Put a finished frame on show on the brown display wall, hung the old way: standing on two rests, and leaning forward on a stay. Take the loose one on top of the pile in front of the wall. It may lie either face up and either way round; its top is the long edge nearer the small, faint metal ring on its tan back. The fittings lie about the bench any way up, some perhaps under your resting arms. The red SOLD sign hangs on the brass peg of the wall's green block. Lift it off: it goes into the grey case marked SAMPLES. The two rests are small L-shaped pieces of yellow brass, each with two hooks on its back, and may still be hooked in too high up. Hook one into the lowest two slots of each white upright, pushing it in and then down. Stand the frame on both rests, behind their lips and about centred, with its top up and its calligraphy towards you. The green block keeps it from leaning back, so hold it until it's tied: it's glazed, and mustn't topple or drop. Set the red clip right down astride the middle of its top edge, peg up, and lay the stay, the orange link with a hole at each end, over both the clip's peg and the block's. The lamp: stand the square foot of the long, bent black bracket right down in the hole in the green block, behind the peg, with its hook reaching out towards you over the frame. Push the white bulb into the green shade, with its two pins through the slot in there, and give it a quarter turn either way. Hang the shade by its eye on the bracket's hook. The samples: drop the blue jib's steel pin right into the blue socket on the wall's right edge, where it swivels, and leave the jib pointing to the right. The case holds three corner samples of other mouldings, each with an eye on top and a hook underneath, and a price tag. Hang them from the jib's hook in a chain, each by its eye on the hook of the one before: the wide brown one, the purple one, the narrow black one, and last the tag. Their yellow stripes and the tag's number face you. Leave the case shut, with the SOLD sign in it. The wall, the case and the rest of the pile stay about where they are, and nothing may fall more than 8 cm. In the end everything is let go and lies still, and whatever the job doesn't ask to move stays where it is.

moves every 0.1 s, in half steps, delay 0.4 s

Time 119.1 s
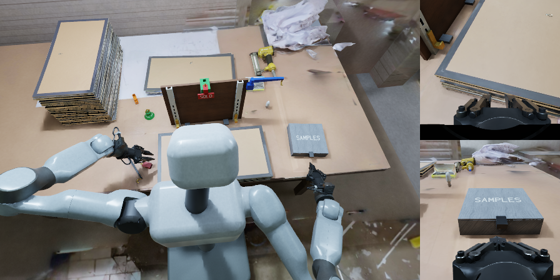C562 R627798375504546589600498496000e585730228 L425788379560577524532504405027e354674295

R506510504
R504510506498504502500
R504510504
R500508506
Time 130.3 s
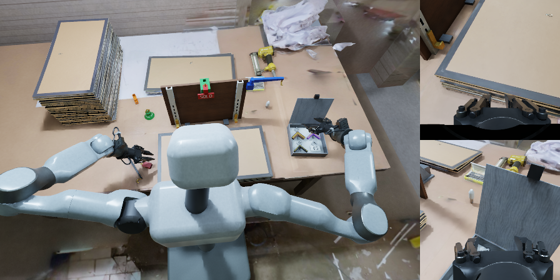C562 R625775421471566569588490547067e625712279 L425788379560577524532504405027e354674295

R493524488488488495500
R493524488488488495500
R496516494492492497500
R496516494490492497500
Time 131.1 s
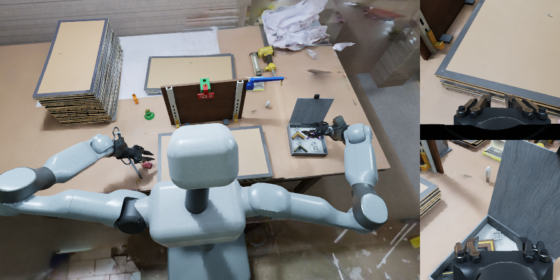C562 R623784416466578553579493561067e627710286 L425788379560577524532504405027e354674295

R496508498496496498500
R496508502498498498500
R494512502498498498500
R492516503496498498500
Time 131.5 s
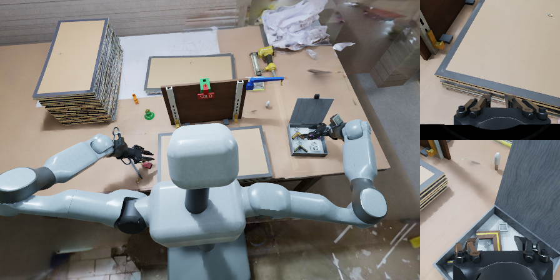C562 R623788413466583544575496566067e627710290 L425788379560577524532504405027e354674295

R494516500
R494514500496498500500
R496514500
R496514500498498498500
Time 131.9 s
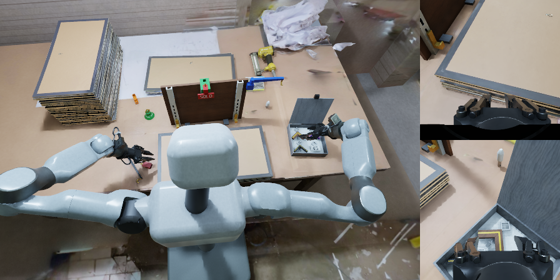C562 R622790413466585541574497567067e627710292 L425788379560577524532504405027e354674295

R496512500
R494512500498498498500
R494512500
R494512500496498500500
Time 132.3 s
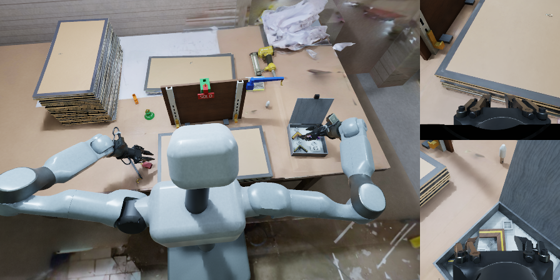C562 R621793413466586539574498568067e627710294 L425788379560577524532504405027e354674295

R496512500
R496512502
R496512500498498498500
R496512500
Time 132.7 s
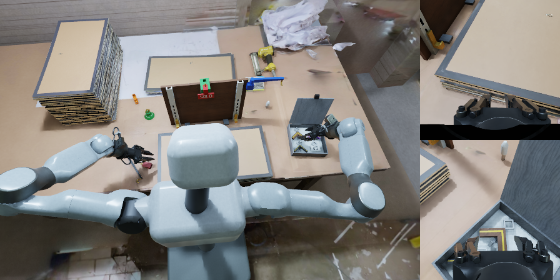C562 R620794413467586538573498568067e627710295 L425788379560577524532504405027e354674295

R496512500498498500500
R496508500
R498504500
hold
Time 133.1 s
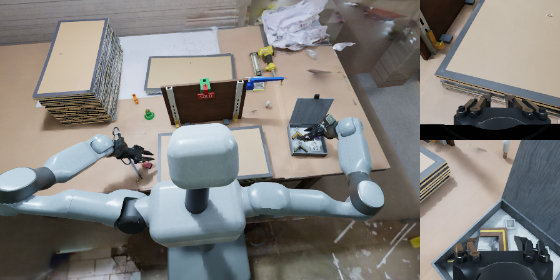C562 R620796413467587536572499569067e628710296 L425788379560577524532504405027e354674295

hold
R494508500
R492514503
R490516503
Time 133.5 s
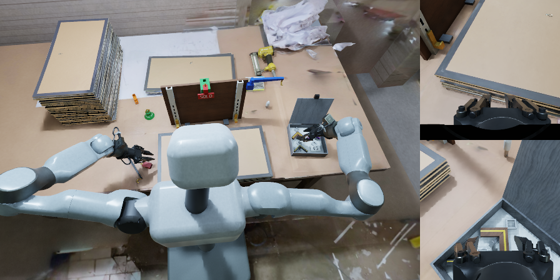C562 R619797413466587536572499569067e628710297 L425788379560577524532504405027e354674295

R490514503502500500500
R490512503
R494512500
R496508500
R496508502
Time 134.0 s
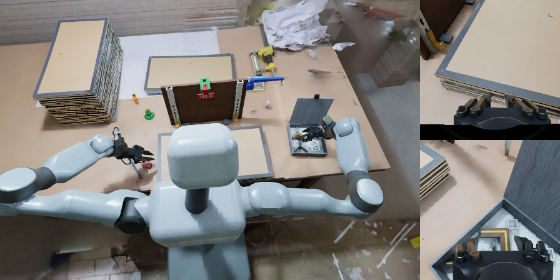C562 R618799414466587536572499569067e628710298 L425788379560577524532504405027e354674295

R494508502
R496510502
R496510504
R496510504
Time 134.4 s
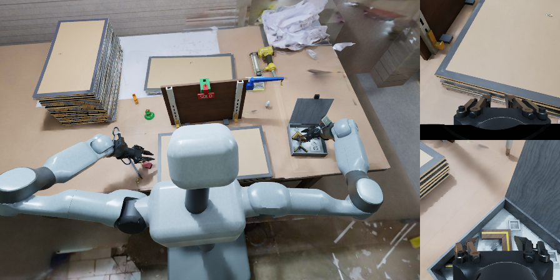C562 R617801414466587536572499569067e628710298 L425788379560577524532504405027e354674295

R496510504
R496510504
R496510504
R496510504
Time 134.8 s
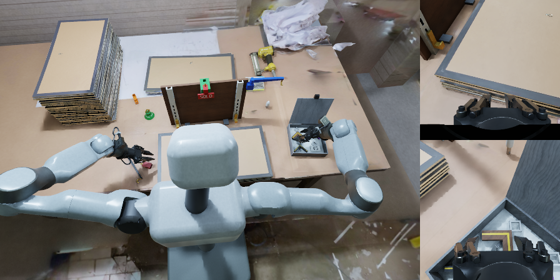C562 R616803414466587536572499569067e628710299 L425788379560577524532504405027e354674295

R498508502
R500504500
R500502500
hold
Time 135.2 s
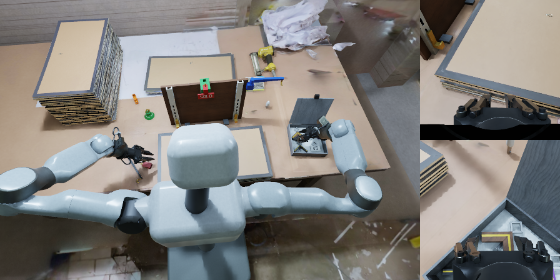C562 R616804415466587536572499569067e628710300 L425788379560577524532504405027e354674295

hold
R500502500500502498460
R500502500500502500460
R498500500500500500460
R502500498500500500460
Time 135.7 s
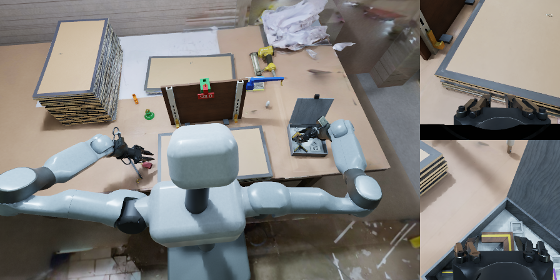C562 R616805415466587536572499569067e628710300 L425788379560577524532504405027e354674295

R502500500500500500460
hold
hold
hold
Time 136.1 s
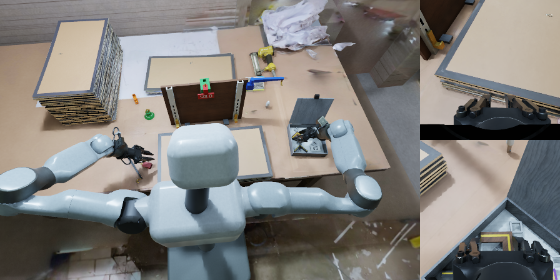C562 R615805415467587537572499569055e628710300 L425788379560577524532504405027e354674295

hold
R498452494502502498490
R495406488504504498490
R481394509520510494490
R473414520529518490490
R461434515531516490490
R461442515533514487490
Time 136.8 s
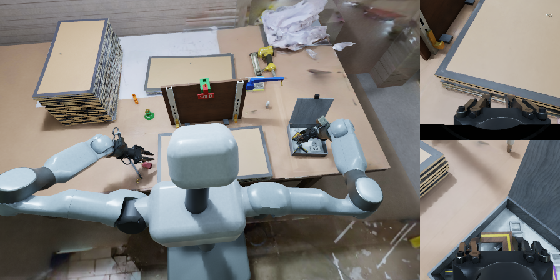C562 R615800414468588536573499568055e627710297 L425788379560577524532504405027e354674295

R461450511533510487490
R459452511533506487490
R463454513535506485490e486490453
R461456513535502485490e487486461
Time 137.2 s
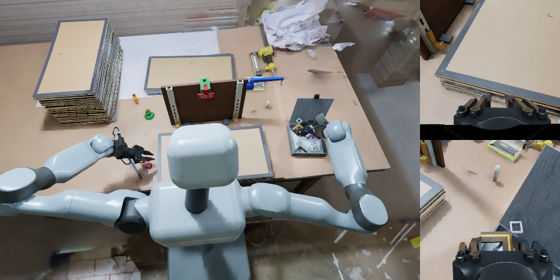C562 R611784419480580556580480557055e626710283 L425788379560577524532504405027e354674295

R462466505531500488490
R467466509533500487490
R465464511535496487490
R463464511535494489490
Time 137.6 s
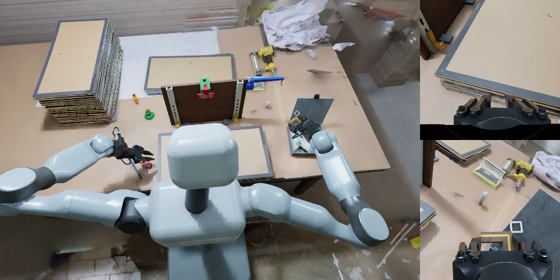C562 R604773424492564576579457544055e623711273 L425788379560577524532504405027e354674295

R467466511533494491490
R467468511533492491490
R467468513534492493490
R465470515534490495490
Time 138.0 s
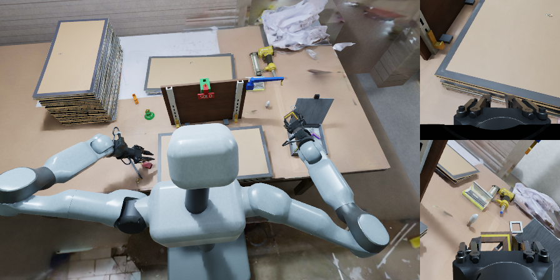C562 R598764427496542591573439531055e622711269 L425788379560577524532504405027e354674295

R467468517534488495490
R469470516532488498490
R467468517532488500490
R465468519534486501490
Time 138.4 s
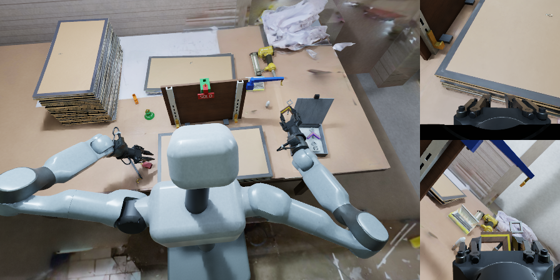C562 R591755430493517598567428517055e622711270 L425788379560577524532504405027e354674295

R465468519535484505490
R465470521531484508490
R477484520518490505490
R485496519506494502490
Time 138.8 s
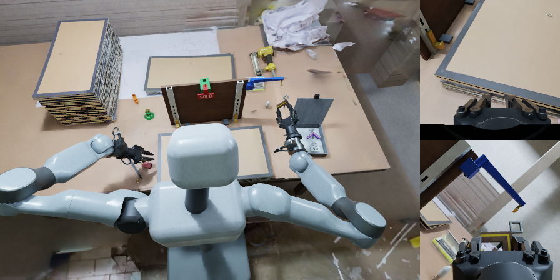C562 R585745433484491598565424504055e625713279 L425788379560577524532504405027e354674295

R493498515504498502490
R497496512
R495498510502498500490
R497494510504498502490
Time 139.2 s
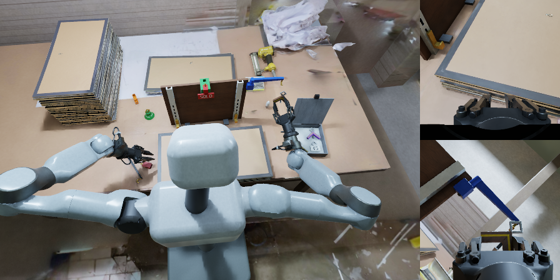C562 R580740436477473593568427496055e627713292 L425788379560577524532504405027e354674295

R499496510
R495498510502496500490
R497494510
R499496510504498502490
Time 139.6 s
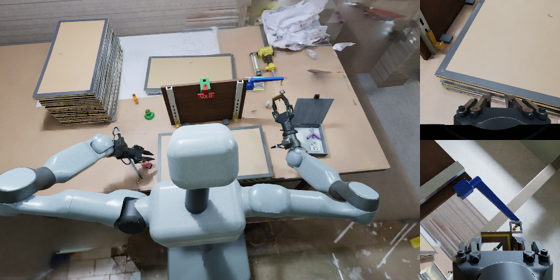C562 R579739439477471593569428495055e627713296 L425788379560577524532504405027e354674295

R497494510
R495498510
R497496510502498502490
R497496510504498502490
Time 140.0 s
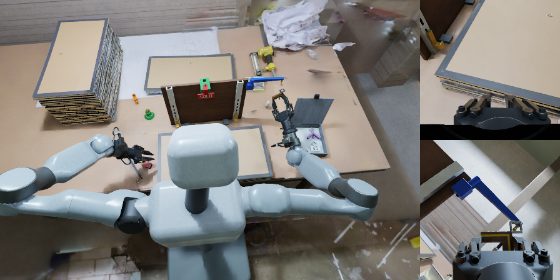C562 R579738440475469592570428494055e628713299 L425788379560577524532504405027e354674295

R497498508
R496500504
hold
hold
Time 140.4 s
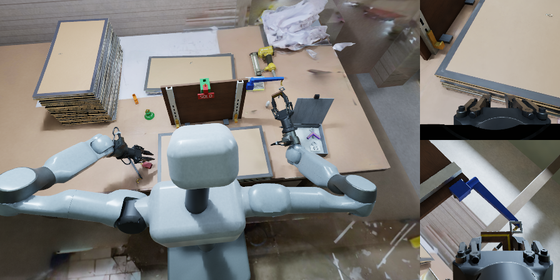C562 R578738442475467591570429493055e628712302 L425788379560577524532504405027e354674295

hold
R502500506
R505498512
R505498510
R503498508
R503498510
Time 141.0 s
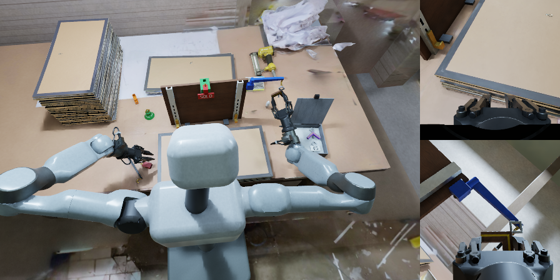C562 R578738443474466590570429493055e627712304 L425788379560577524532504405027e354674295

R503498512
R501498510
R499498510
R497498510
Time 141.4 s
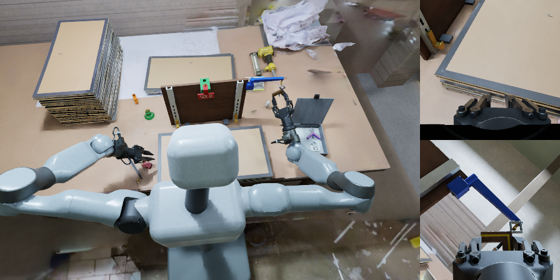C562 R579738445475466591571429493055e627712305 L425788379560577524532504405027e354674295

R499498510
R499500508
R499500508
R499504508
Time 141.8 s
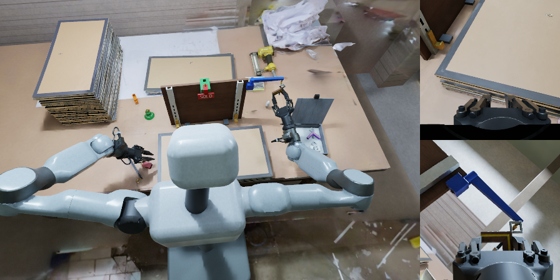C562 R579738447474466591570429493055e627712307 L425788379560577524532504405027e354674295

R501504508
R499506508
R498508506
R498510506
